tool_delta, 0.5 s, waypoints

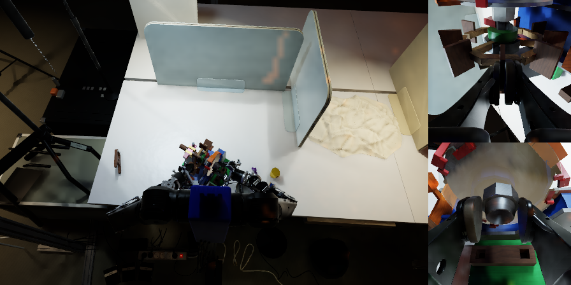R 27 1158 500, -84 22 49, 51 7 86, 38. L -95 1118 485, 46 45 77, -25 89 -38, 5. Camera 1278, 1 88 48, 100 -1 0

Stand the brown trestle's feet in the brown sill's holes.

R505506459495498505515 L490504470501498494522
